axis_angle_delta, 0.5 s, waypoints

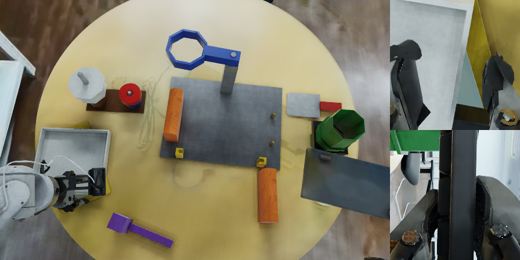R 350 -427 170, 82 58 -1, 0 1 100, 22. L 282 344 42, 17 -22 -96, -96 -25 -12, 39. Camera 221 22 918, 31 5 -95, 16 -99 0

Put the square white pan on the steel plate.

right position: 0.0 0.0 0.0; rotation: 0.78 -0.58 0.23 0.1; gripper: 0.0
left position: -0.1 0.4 -1.8; rotation: 0.06 0.98 -0.17 0.2; gripper: 3.8
